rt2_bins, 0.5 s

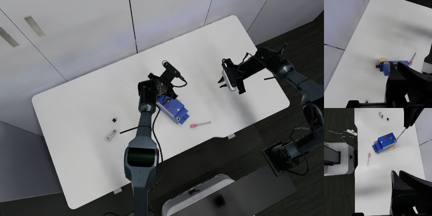R 352 -210 267, 12 45 -88, 99 -2 12, 15. L 452 -14 223, 20 -46 -87, -92 -38 -1, 14. Camera 132 192 1229, 23 -13 -96, -43 -90 2

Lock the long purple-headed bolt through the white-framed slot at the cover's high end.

0 128 128 128 128 128 128 213 128 127 112 128 128 128 255
